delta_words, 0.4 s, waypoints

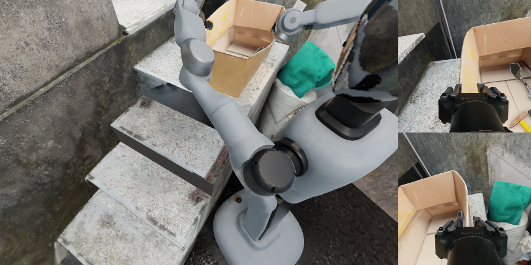R 391 501 945, 25 56 79, 84 29 -46, 24. L 46 514 1061, 33 55 76, 86 16 -49, 38. Camera 988, -1 82 57, 100 1 0

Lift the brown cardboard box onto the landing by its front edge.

R right 2 up 14 near 6 tipaway 2 ccw 2 tipleft 1 open 7 L left 2 up 20 near 7 tipaway 0 open 6
